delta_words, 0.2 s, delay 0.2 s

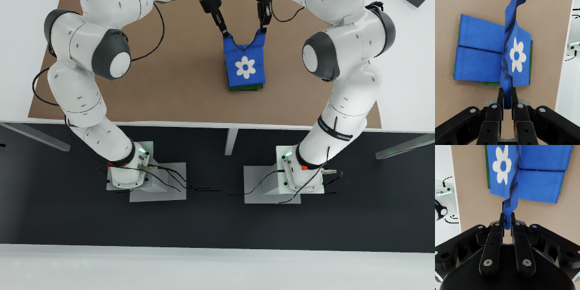R 200 847 740, 10 91 -40, -12 41 90, 12. L 42 856 725, 43 85 -31, 18 -41 -89, 12. Camera 1055, 1 96 27, 100 -1 0

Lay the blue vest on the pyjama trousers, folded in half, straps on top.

R left 11 down 71 away 39 tipnear 2 tipleft 2 close 11 L right 3 down 67 away 33 tipnear 2 cw 2 tipright 1 close 11
